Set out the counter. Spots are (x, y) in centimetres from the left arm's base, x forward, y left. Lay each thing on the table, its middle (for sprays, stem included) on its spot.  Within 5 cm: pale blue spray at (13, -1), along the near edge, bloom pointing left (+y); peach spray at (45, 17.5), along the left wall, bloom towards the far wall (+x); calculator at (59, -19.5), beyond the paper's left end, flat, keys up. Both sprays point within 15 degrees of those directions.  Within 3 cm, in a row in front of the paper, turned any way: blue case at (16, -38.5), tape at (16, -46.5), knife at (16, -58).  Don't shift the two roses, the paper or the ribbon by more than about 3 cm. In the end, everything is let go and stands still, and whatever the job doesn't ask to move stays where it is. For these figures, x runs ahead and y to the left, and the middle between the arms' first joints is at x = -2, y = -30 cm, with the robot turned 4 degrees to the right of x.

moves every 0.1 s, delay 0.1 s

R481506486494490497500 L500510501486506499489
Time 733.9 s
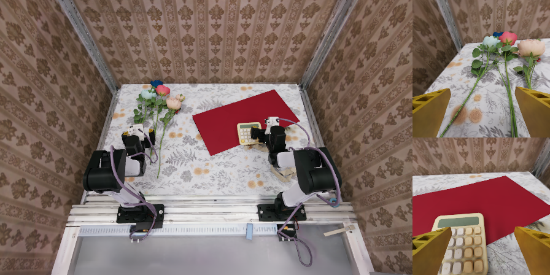C559 R569717397497542591600504502093 L413715388478529593597511520093

R463511471488481494500 L500519502472511498489
R444511452484470491490 L497513507466515498482
R434508439483463489490 L498504511466517498488
R436508429483459487489 L500508505464518498482
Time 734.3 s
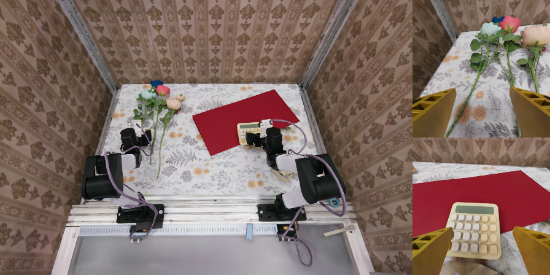C559 R555717387480550584597499524084 L409716393485550585599513510071

R442511423483458485494 L502512499462519497488
R451513416483456483490 L501514497461519497482
R458513411483455481493 L500516496460518496488
R469510409485454480490 L500513494461518496482
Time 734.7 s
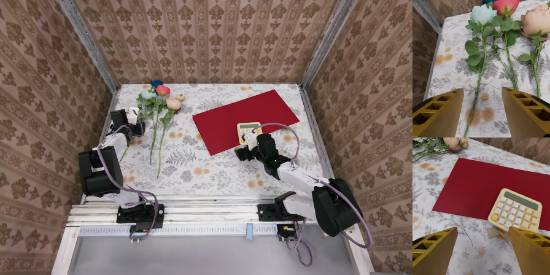C559 R537717364455564563577492563072 L406716399497574567599512492048

R476504410488453480493 L500509492461518496488
R486498416491453480491 L499506494463517496483
R492496419493453480494 L499503496465516496488
R498498423495454480494 L500502495477511496494
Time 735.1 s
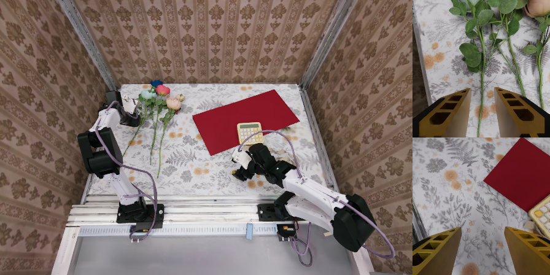C559 R529717339446578533538487591061 L403715405505591541597506476026

R502498426497454480500 L501501493487506497500
R505499431499455481500 L504502486492503497500
R506498436500456481500 L503500491495502497500
R508499441502457481500 L502499495497502497500
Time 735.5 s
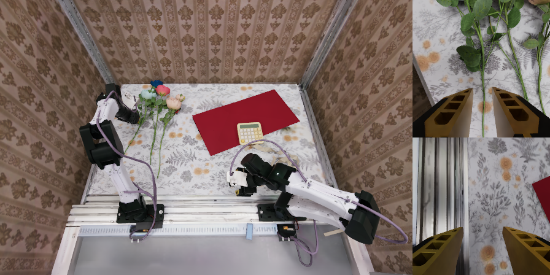C559 R528718317452587507489486598058 L403716405507594533596502472026

R510500446504457481500 L502499496497502497500
R514503450506458480500 L502498497498502497500
R517505453507458480500 L502498497498502497500
R522504458509458481500 L502499498
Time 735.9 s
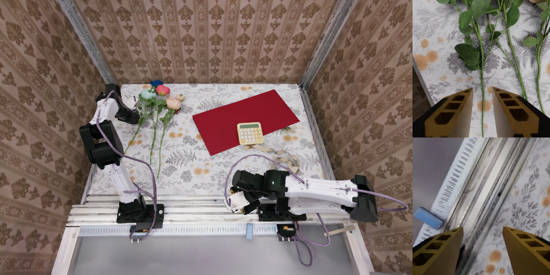C559 R529719298468594491443488581058 L403716404508594532596501471026

R525504462511459482500 L502500498
R529503466512459483500 L501501499
R531503469514459484500
R531503473514461486500
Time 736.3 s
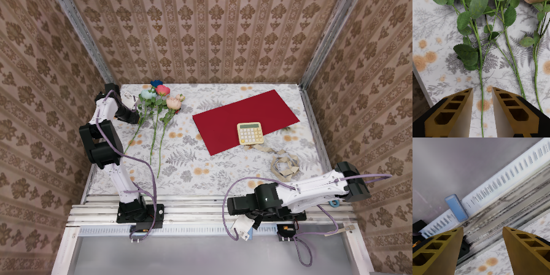C559 R535722283487599491411493546058 L403716404510595531595499470026

R531502475513462487500
R522499487510475491500
R514496498507487494500
R508495506505496496500
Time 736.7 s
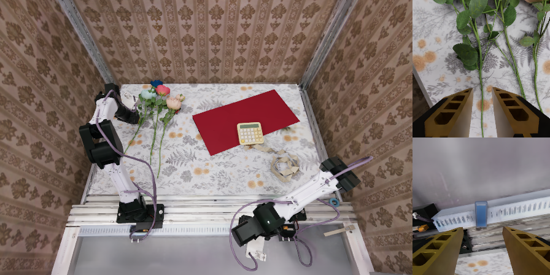C559 R542724275497600496401498515058 L403716404510595531595499470026

R507495507504498497500
R507495507503498496500
R507495506503498496500
R507496505503499497500
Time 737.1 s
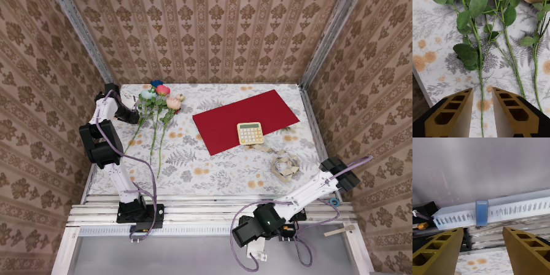C559 R542723276498600497401498514058 L403716404510595531595499470026

R506498504502500497500
R505499503
R502499502
hold
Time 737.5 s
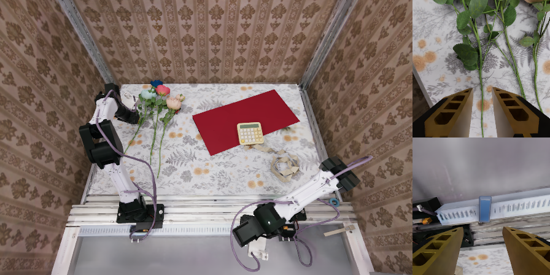C559 R543722277500600499401500514058 L403716404510594531595499470026

hold
hold
R493511495499503503500 L498513505502500501500
R487521490498505505500 L496526509505500502500
R488530490498505504500 L496542507504500502500
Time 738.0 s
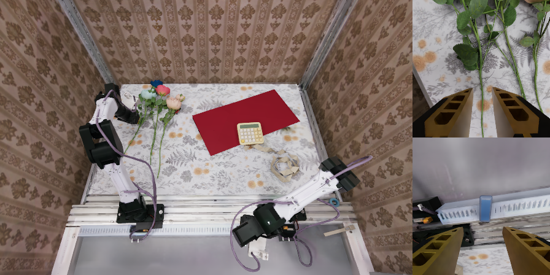C559 R542723276500600499401500514058 L403717405510594533595500470026

R492536492498505503500 L497555502502501501500
R496533494499504502500 L498551501500501501500
R497528495499503503500 L498541501501500501500
R499522496499502502500 L499526501501500501500
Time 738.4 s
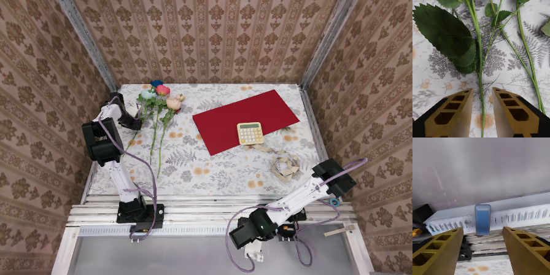C559 R542732276501600500401501516058 L403732404511595530595499470026

R502518498 L500519499
R502513499 L500514498
R502510499 L500513497
R501508498 L500511497
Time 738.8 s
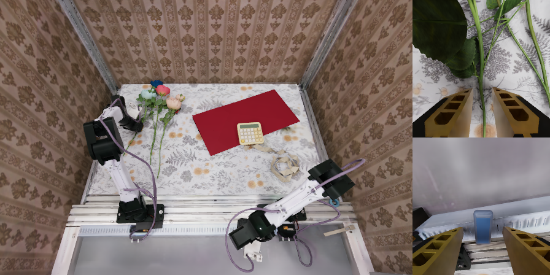C559 R542735276500600500401500516058 L403734404510595531595499470026

R502507498 L500510497
R503507499 L500510496
R503507499 L500510496
R502505499 L500508497
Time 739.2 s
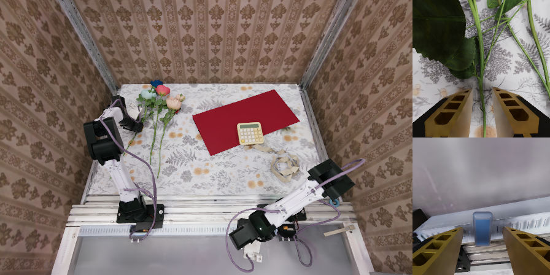C559 R542736276500600500401500517058 L403735404510595531595499470026

R500503499 L500505499
hold
hold
hold
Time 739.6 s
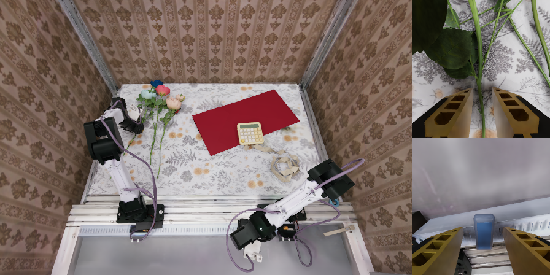C559 R542737275499600499402499518058 L403737403510594531595499470026

hold
hold
hold
R501500500501500499460 L500500499499500500475
R500500500500500499460 L500500499499500500475
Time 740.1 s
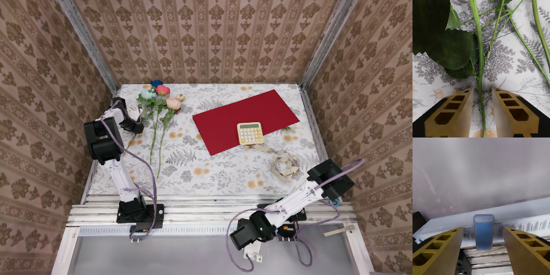C559 R542737275499600499402499518039 L403737403510594531595500470010

R500500500500500499470 L500500499499500500491
R500500501500500499485
R500500501501500499485
R500500501501500499485
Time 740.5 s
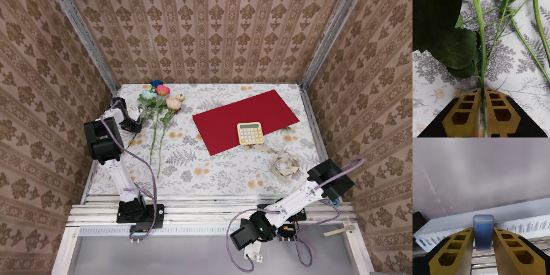C559 R542737275499600499402499518025 L403737404510594531595500470004

R506486504502500497490 L491494493497501499497
R512473507503501494490 L481489487495502498497
R506459507502506496490 L476470488495500498497
R497450505501512499490 L476453490496498497497
R487458509500524501490 L488438493500492498497
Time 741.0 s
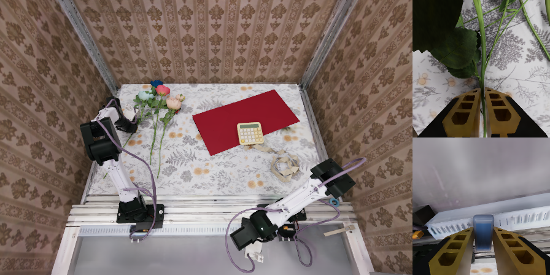C559 R542728275501600501402501521025 L395732400509596526596498472004

R482469515500533501490 L498429493503486499497
R481481521500540500490 L508439479505475500497
R480487522500542500490 L510448470508466502497
R480489524500543500490 L515465459507461502497
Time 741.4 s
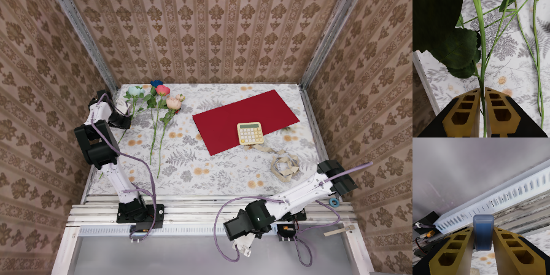C559 R536722280500600500413500549025 L394720396506596527599498485004

R480489526500543500490 L518479456505459501497
R481489528500543500490 L516486459506458501497
R481490530500543500490 L513485459507457502497
R483491531500543500490 L512484459508457503497
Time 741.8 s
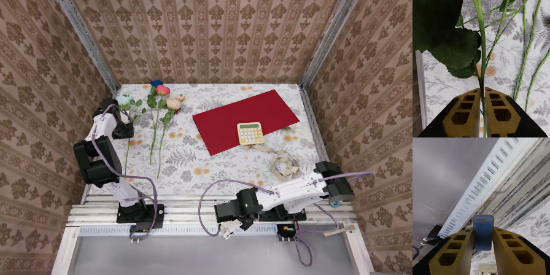C559 R529720289500600500442500581025 L402717378496597524598500519004

R483492533500543501490 L512483459508456504497
R483493534500543501490 L515490447503455502497
R483493535500543501490 L515494442501455501497
R482494537500544501490 L513493444502455502497
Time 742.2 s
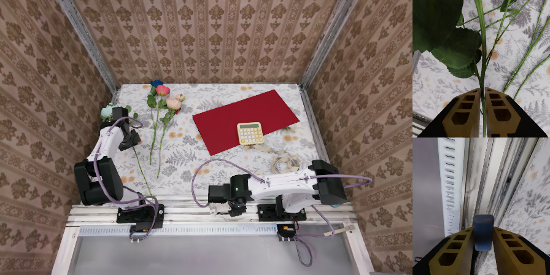C559 R523719301501600500488500599025 L409715363482596523582502557004

R483495538500544502490 L511492444503455503497
R484497541501544502490 L511492444503455503497
R485498542501543503490 L510493443503455504497
R486499545501543503490 L510494441502454504497
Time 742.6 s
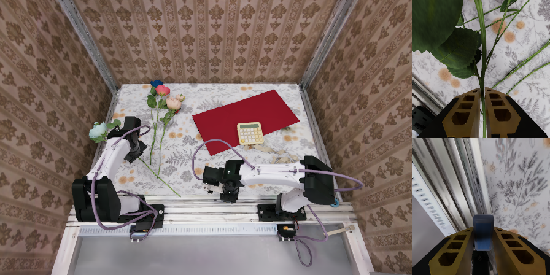C559 R520720314503600500531499595025 L416713349475595516556501583004

R487499548502543504490 L509494440502453504497
R489499551502543504490 L509501444503454503497
R490499552503543505490 L509507447505455503497
R491505552503539506490 L505524463505467503497
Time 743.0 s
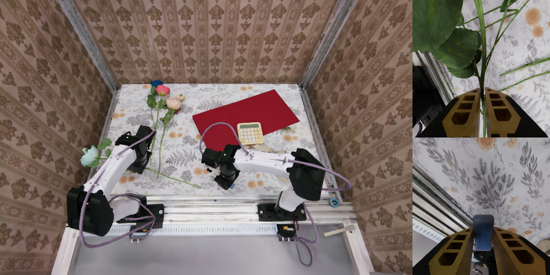C559 R519721327504600499565498576025 L423714337471595508527500596004

R492511550504535506490 L502536478506478502497
R491522535504522505490 L497543490505487502497
R490529521503511505490 L498543501506493502497
R491528510503504504490 L498535505505496502497
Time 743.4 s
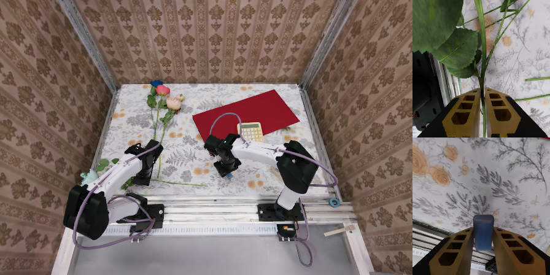C559 R519727340501600500586499552025 L424728327468595500507503600004

R497528504501502502490 L498529504504498502497
R499521503 L497518502504498502497
R500515502500502501490 L496512499503498503497
R500509502 L496505499502498503497
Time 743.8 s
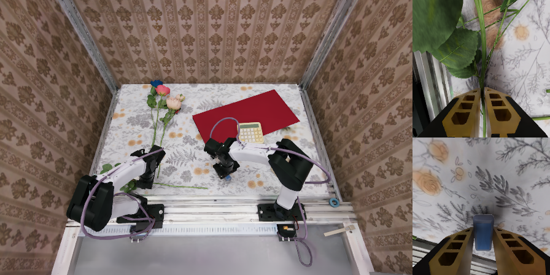C559 R519734339502600500586499552025 L424735326468595499506503600004

R499506503 L495502498502499503497
R499504502 L495500498502499503497
R500504502 L496500498502499503497
R500503502 L496499498502499503497
